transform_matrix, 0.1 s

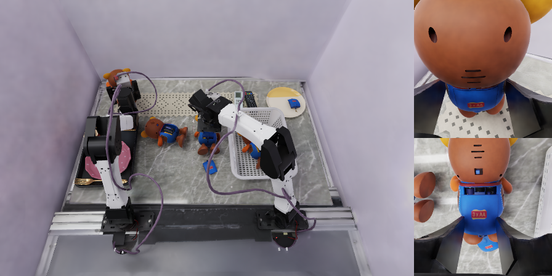R 358 -16 121, 47 2 -88, -3 -100 -4, 45. L 582 391 124, 90 42 -9, 41 -91 -8, 80. Camera -171 12 948, 51 -2 -86, -2 -100 2
right matrix: 0.882 -0.030 0.470 0.358 -0.043 -0.999 0.018 -0.016 0.468 -0.036 -0.883 0.121; gripper: 0.045
left matrix: 0.111 0.414 0.904 0.582 -0.032 -0.907 0.419 0.391 0.993 -0.076 -0.087 0.124; gripper: 0.080

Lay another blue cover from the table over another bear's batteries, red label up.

right matrix: 0.886 -0.026 0.464 0.358 -0.037 -0.999 0.014 -0.016 0.463 -0.030 -0.886 0.119; gripper: 0.040
left matrix: 0.111 0.412 0.905 0.582 -0.033 -0.908 0.417 0.391 0.993 -0.077 -0.087 0.124; gripper: 0.040
